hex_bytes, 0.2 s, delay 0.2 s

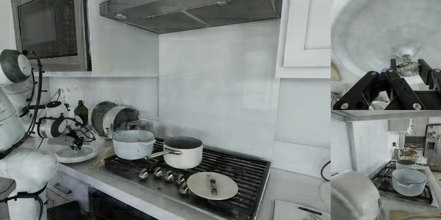R -533 427 1126, 4 86 51, -100 -1 9, 36. Camera 489, 0 17 99, 100 0 0

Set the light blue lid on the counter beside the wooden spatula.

82B7FF83F7FB806802FF7
